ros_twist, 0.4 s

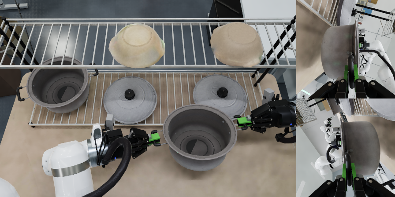R 445 -314 179, -10 98 -15, -33 -18 -93, 12. L 386 -14 175, 29 -94 -16, 37 -4 93, 12. Camera 150 3 904, 47 1 -88, 1 -100 -1

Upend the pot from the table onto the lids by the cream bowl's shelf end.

right_twist: {linear: {x: 0.034, y: -0.020, z: 0.016}, angular: {x: -0.11, y: 1.02, z: -0.15}}
right_gripper: {position: 0.000}
left_twist: {linear: {x: 0.029, y: -0.022, z: 0.016}, angular: {x: -0.32, y: 0.99, z: 0.18}}
left_gripper: {position: 0.000}
